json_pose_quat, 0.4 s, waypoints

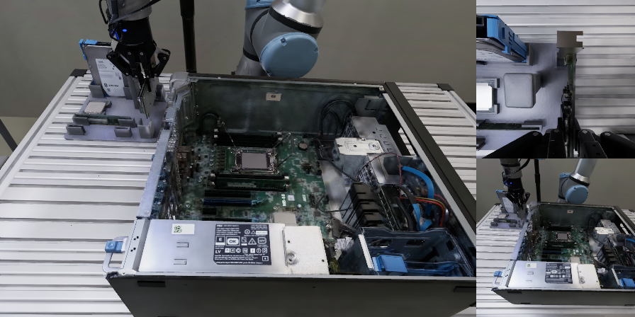R 162 -288 106, -6 2 -100, 3 100 2, 13. Camera 757 -111 482, -69 6 -72, 3 100 5
{"arm": {"position": [0.162, -0.288, 0.106], "rotation": [0.028, -0.016, -0.999, -0.010], "gripper": 0.013}}

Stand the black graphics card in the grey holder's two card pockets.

{"arm": {"position": [0.162, -0.288, 0.092], "rotation": [0.029, -0.016, -0.999, -0.009], "gripper": 0.000}}
